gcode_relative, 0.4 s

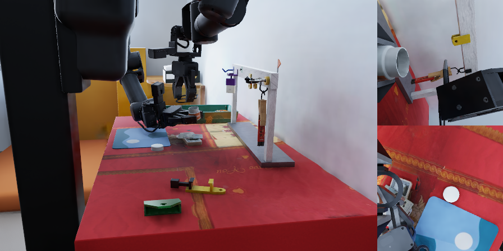R 214 -35 169, -4 2 -100, -42 91 4, 66. L 267 9 93, 79 -61 5, -59 -78 -19, 41. Camera 73 -1070 334, 15 96 -24, 99 -15 0

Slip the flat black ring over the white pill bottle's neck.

T1 G91 G1 X22.6 Y25.6 Z0.3 A1.8 B-1.3 C-4.6 S25.5
T2 G91 G1 X0.2 Y-0.2 Z-0.3 A0.0 B0.0 C0.0 S0.0
